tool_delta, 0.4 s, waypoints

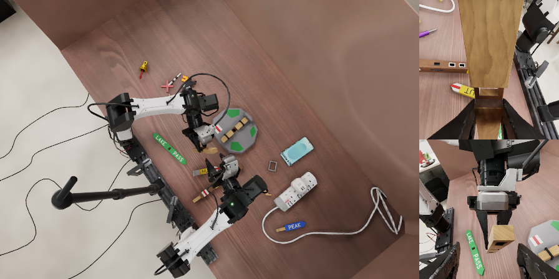R 16 1106 92, -47 36 81, 88 31 37, 50. L -32 1216 144, 20 51 -84, -85 -34 -41, 22. Camera 1406, 0 99 15, 100 0 0

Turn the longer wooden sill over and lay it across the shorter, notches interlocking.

R500500500500500500499 L536511485498516508489
